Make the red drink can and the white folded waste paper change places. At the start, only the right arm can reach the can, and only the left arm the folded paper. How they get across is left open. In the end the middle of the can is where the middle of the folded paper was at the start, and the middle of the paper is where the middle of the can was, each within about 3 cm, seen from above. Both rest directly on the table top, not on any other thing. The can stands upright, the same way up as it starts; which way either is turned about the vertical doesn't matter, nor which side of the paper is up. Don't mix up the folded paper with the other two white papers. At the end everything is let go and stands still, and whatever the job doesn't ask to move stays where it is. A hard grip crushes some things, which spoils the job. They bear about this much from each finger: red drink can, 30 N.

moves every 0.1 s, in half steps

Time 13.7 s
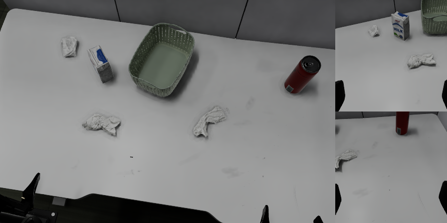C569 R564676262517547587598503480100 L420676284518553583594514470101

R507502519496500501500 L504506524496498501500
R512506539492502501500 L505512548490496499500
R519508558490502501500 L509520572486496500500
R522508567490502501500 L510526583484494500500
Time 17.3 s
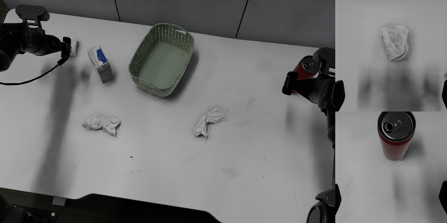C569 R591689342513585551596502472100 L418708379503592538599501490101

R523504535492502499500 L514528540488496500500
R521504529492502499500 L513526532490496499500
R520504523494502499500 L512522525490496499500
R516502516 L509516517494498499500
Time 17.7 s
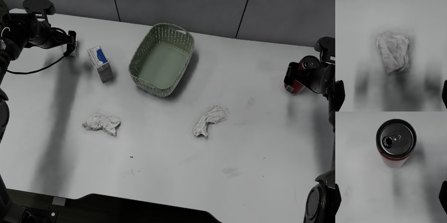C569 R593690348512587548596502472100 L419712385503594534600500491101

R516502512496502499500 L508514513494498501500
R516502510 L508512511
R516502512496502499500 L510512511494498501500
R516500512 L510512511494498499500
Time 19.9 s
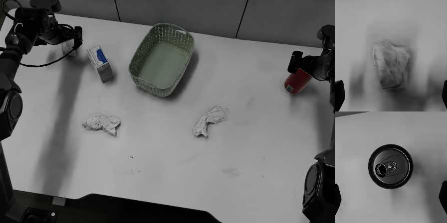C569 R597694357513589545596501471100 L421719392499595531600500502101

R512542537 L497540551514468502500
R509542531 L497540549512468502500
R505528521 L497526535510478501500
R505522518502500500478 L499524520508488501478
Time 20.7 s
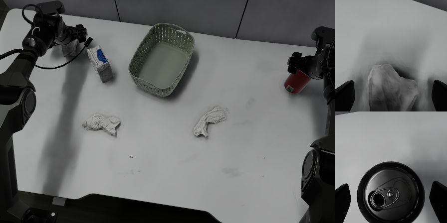C569 R599704363512589543596501471081 L421729400492593537598501520079

R501514506 L500516502
R501516504 L500518500
R501518506 L500522498
R499522504 L500526498
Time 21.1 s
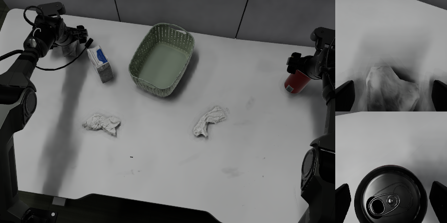C569 R600706363513589544596501471081 L421731400492592537598501520079

R499522504 L500524498
R498516502 L500518498
R498510500 L500510498
R498506500 L500506498
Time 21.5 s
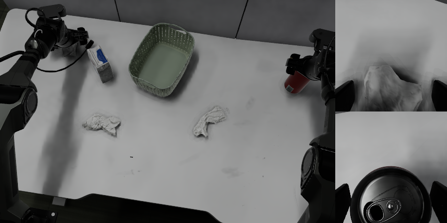C569 R600708364513589544596501471081 L421733400492593537598501520079

R498504500 L500506500
R498504500 L500506500
R498504500
R498504500
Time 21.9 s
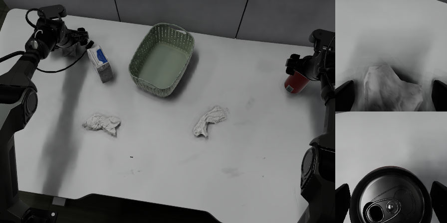C569 R600708364513589544596501471081 L421734400492592537598501519079

hold
hold
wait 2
L500504500
L500508500
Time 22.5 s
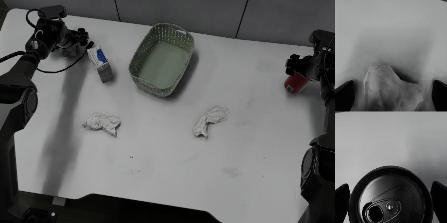C569 R600708364513589544596501471081 L421734400492592537598501519079

R498500500500500500495 L500508500500498500495
R498498500500500500495 L500506498500498500495
R500498500500500500492 L500506498498498500492
R500500500500500500492 L499506496498500498492
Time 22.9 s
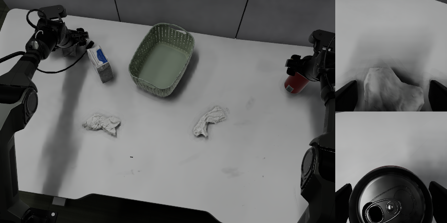C569 R600708364513589544596501471074 L421734401491592538598501520071

R500498500500500500492 L501506496498500498492
R500498500500500500492 L501506496498500498492
R500500500500500500492 L499506496498500498492
R500500500500500500492 L501506496498500498492
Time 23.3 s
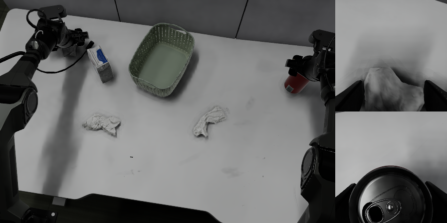C569 R600708364513589544596501471064 L421734401491592538598501520060

R500498500500500500492 L499506496498500498492
R498500500500500500492 L499504496498498500492
R500500500500500500492 L500504498498498500492
R500500500500500500493 L500504498498500500492
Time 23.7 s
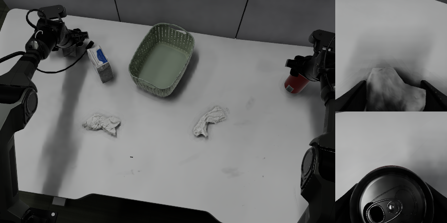C569 R600708364513589544596501471057 L421734401491592538598501519053

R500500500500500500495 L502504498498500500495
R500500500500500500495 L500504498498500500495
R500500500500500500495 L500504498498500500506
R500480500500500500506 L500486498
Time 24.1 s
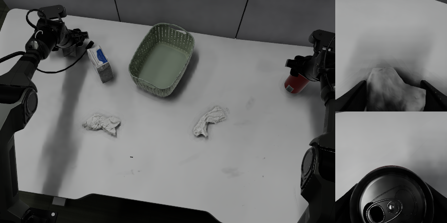C569 R600708364513589544596501471057 L421734401491592538598501520053

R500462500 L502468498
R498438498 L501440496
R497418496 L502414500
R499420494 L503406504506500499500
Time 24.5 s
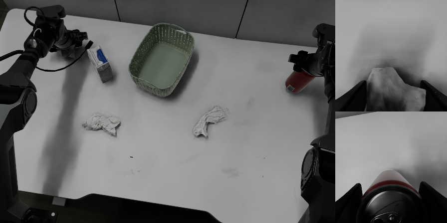C569 R599701364512589543596501471055 L421731398491594532598502521053

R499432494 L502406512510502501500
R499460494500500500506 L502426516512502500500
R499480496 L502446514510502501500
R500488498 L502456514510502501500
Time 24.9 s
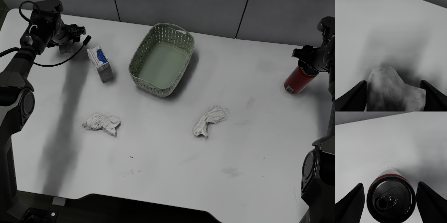C569 R599695363512589543596501471053 L421726398491594533598502521053

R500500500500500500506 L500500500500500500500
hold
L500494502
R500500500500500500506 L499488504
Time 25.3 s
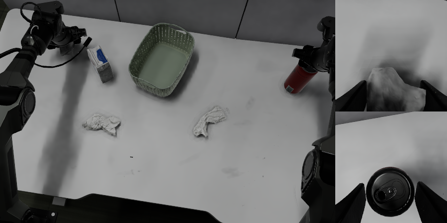C569 R599695363512589543596501471050 L421728397491595531598502521053

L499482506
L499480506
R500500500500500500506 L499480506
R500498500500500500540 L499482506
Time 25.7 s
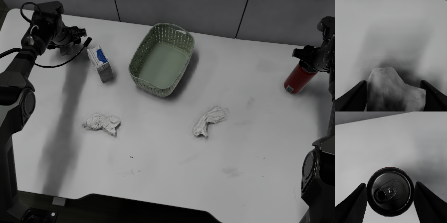C569 R599695363512589543596501471054 L421728397491595531598502521053

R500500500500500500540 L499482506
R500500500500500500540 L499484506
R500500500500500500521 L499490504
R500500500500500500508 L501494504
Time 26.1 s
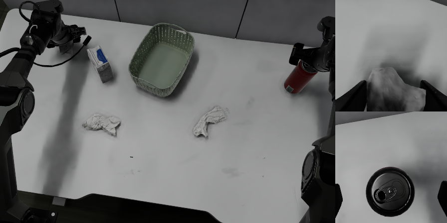C569 R599695363512589543596501471098 L421726397492594532598502521053

hold
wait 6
R500518500
R500534502
R500532502
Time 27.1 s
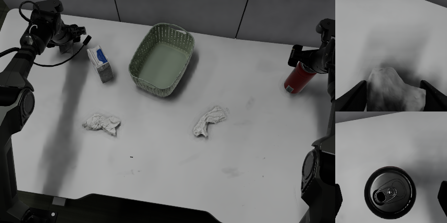C569 R599697363512589543596501471098 L421726397492594533598501521053

R501532504500500500495
R501534504500500500495
R499538504500500500492
R498536502498500500492
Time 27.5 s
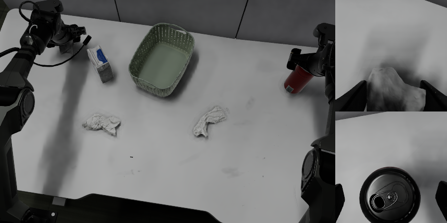C569 R599702363513589544596501471092 L421726397492594533598501521053

R498526502498500500492
R498522502500500500492
R500520502500500500492
R500524502500500500493
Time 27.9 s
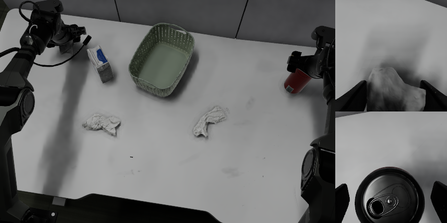C569 R600705363513589544596501470083 L421726397492594533598501521053

R498524500
R498524500
R498520500
R498514502
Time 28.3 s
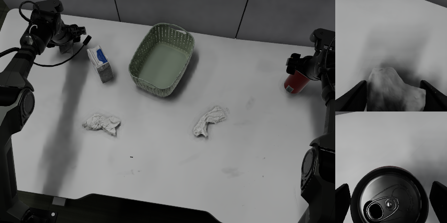C569 R600707363513589544595501470081 L421726397492594533598501521053

R498510502
R498508500
R498506500
R498506500
R498506500
R498506500
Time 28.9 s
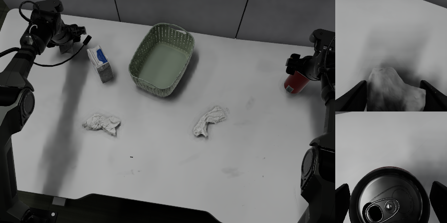C569 R600708363513589544595501470081 L421726398492594533598501521053

hold
hold
hold
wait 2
R500500500500500500494
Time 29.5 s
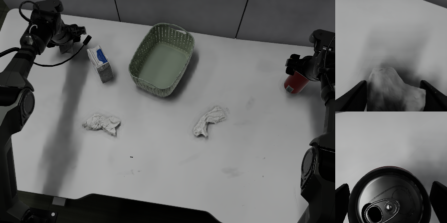C569 R600708363513589544595501470080 L421726398492594533598501521053

R500500500500500500494
R500500500500500500489
R500500500500500500489
R500500500500500500489
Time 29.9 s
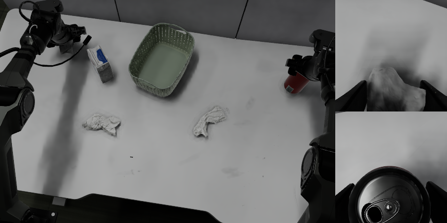C569 R600708363513589544595501470067 L421726398492594533598501521053

R500500500500500500489
R500500500500500500489
R500500500500500500489
R500500500500500500490
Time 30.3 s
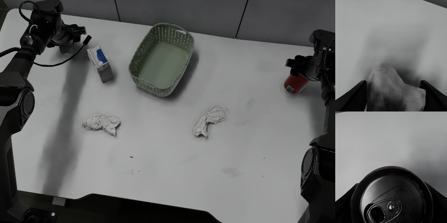C569 R600708363513589544595501470057 L421726398492594533598501521053

R500500500500500500492
R500500500500500500494
R500500500500500500494
R500492500500500500505
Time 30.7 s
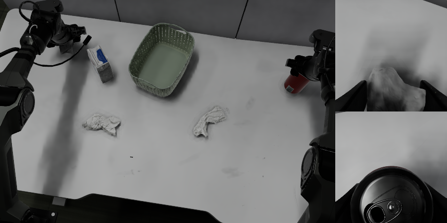C569 R600708363513589544595501470056 L421726398492594533598501521053

R500486500
R500474500
R500462500
R500464500
R500472500
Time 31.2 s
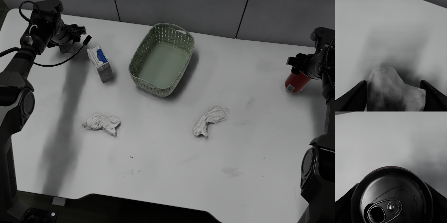C569 R600706363512590543595501470056 L421726398492594533598501521053

R500478500
R500480500
R500480502
R500482502
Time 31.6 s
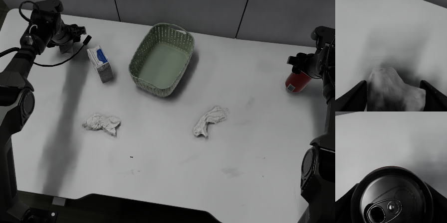C569 R600705363512589543595501470056 L421726398492594533598501521053

R500488502
R500494500
hold
hold
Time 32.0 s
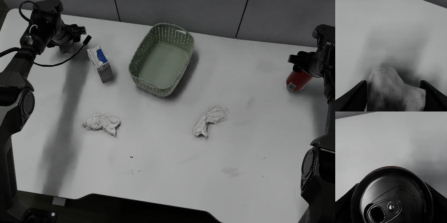C569 R600703364513589544595501470056 L421726398492594533598501521053

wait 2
R497486494 L500480484500504500500
R495470491 L501462467500508500500
R488464488500496500500 L504458443500518500500
R482466487 L505466426500526498500
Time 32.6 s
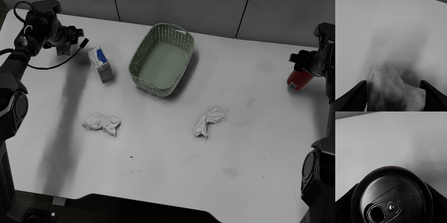C569 R599699362512589544596501470056 L421720392493594533599503514052

R476470487500494500500 L505476414500530498500
R465480483498490500500 L503484411498530498500
R456488478496488501500 L503484411498530498500
R450492477496488501500 L501484413500530498500
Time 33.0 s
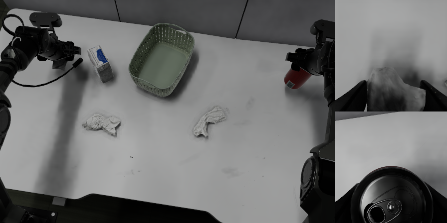C569 R593693360511589545597501475056 L422717377499594533600502495052

R463498485498490500500 L499490439500520498500
R459502484498490500500 L503492439500520498500
R449506483498486500500 L510492430499524496500
R447506484500486500500 L513492421497528496500
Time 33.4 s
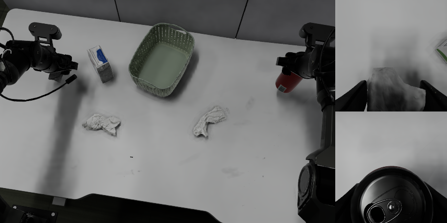C569 R586693357508589544598501480056 L423714366505594533598502481052

R439506485500484500500 L520492420498530498500
R435506485502484500500 L528494419498532498500
R441506486502484502500 L528498427500528498500
R441504486502484502500 L538500428500532498500
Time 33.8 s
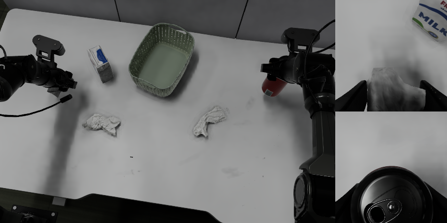C569 R575692354504589545599500489056 L426713353510594532593502464052

R435504485502484500500 L545500425498534498500
R443506486500486500500 L541502433498530498500
R439506485500486502500 L545504433498530498500
R437506483500484502500 L550506430498532498500
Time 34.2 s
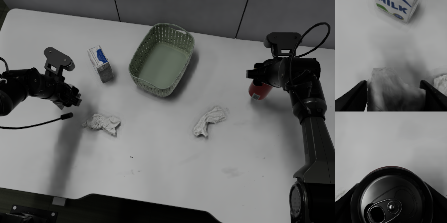C569 R565692352500589545600501498056 L433712343516594529585502447052

R445506486502486502500 L547504436498530498500
R441506484502486502500 L551506436498530498500
R437506483502484500500 L555506433496532499500
R441506484500486500500 L549508438496528499500
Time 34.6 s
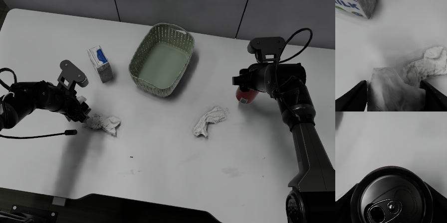C569 R555692349496589545600501506056 L441712333521594526573502432052

R441506484500486500500 L553508437496530499500
R439506485500486500500 L557510433496532499500
R447506486502488500500 L552510440496530499500
R445506484502486500500 L554510439496530499500
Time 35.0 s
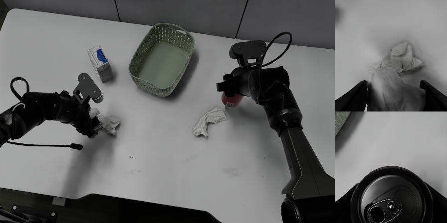C569 R545692346493589544599501514056 L450713324525595521559502419052

R441506483502486500500 L559510437496530499500
R447506486500486500500 L554510441496528499500
R443506484500486500500 L556510441496528499500
R441506483500486500500 L560512439496530501500
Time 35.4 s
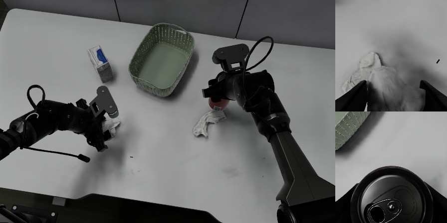C569 R535692343489589544597501523056 L460713316529594516544502410052

R447508484500488500500 L554512441496528501500
R443508482500486500500 L554514441496530501500
R441508483500486500500 L556518439494532501500
R447508484502486500500 L552518444494528501500
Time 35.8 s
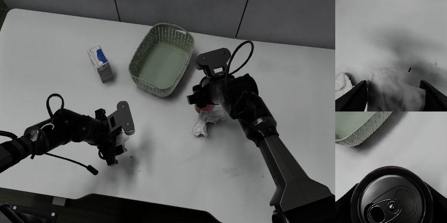C569 R525692340485589543595502530056 L469714307531595510526502403052

R445508484502486500500 L556516443494528501500
R441510484502486498500 L562512444496530501500
R445510486500486498500 L559512451496528501500
R443514486500486500500 L559512449496530503500
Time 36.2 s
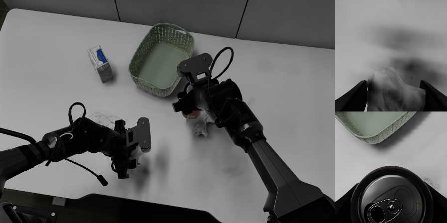C569 R516692337482589542592501538056 L479716299532595504508502400052

R442518488500486500500 L561512445496532503500
R448520490500488500500 L555512445496530503500
R457534494500490500500 L554516443494530503500
R467548499500494500500 L556520441495532505500
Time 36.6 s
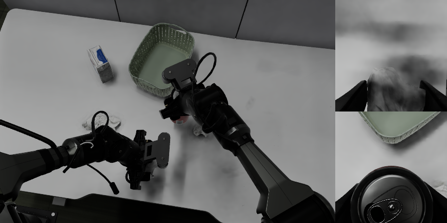C569 R507694335479589541590501544056 L489717292532595499490503401052

R476554502500496500500 L552520444495530505500
R484556498 L536538456494522503500
R490550499500496498500 L520552469494514503500
R494542499 L513556478494508503500
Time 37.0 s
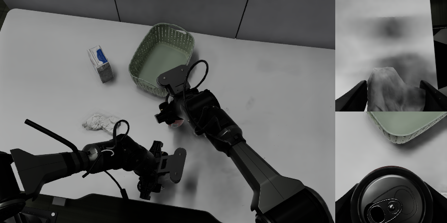C569 R505700334478589540589501546056 L495722286531595494477502403052

R494536501 L510550482496506503500
R496534501 L506544485496504503500
R496528499 L502530488
R498528498 L499528490
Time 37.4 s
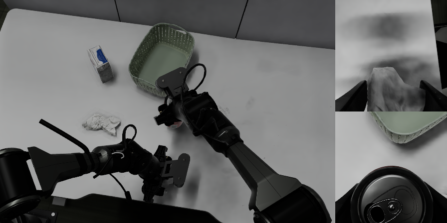C569 R504702334478588541589501546056 L497728285531595493474502404052

R500530500 L497526490
R500532500 L495528491
R500532500 L493528491
R502530500 L488530490494500503500
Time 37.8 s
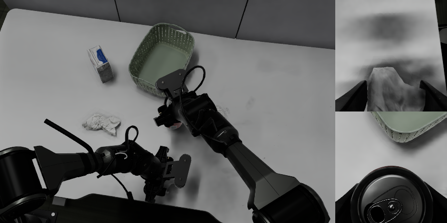C569 R504704334478588541589501546056 L498730285531595494474502404052

R502530500 L488530490495498505500
R502526500 L486524490495498505500
R502522500 L487518492497498505500
R502520500 L487514492497498505500
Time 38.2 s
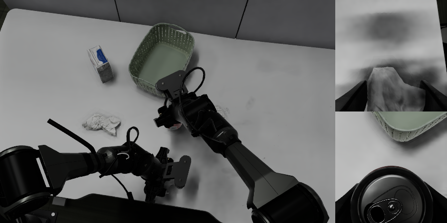C569 R504705334477588541589501546056 L498732285531595493473502404052

R502520500498500498520 L487514492495498505521
R502520500498500498520 L486514490495498505521
R502520500498500498512 L486514490495498505512
R502516500 L489510492494498503500
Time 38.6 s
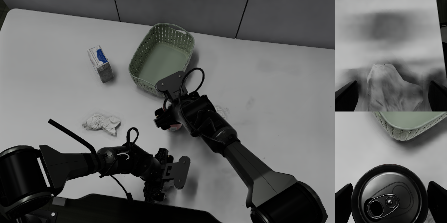C569 R504707334478589540589501546073 L497733284530595493474501404072

R502510500 L493506495
L496504499
hold
hold
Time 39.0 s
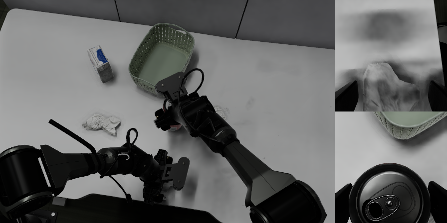C569 R504708334478589540589501547073 L497734284530595491474500404072

hold
hold
hold
R500482498500500500527 L498474500500500502529
R501464496500500500527 L496450501500500500529
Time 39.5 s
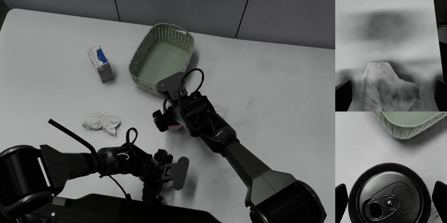C569 R504708334478589540589501547092 L496733283529595491474499403091

R507438495500500500514 L472422514502492500516
R509414495 L450404530503484495500
R519416493 L435416538503478495500
R527432492 L427438537502476498500
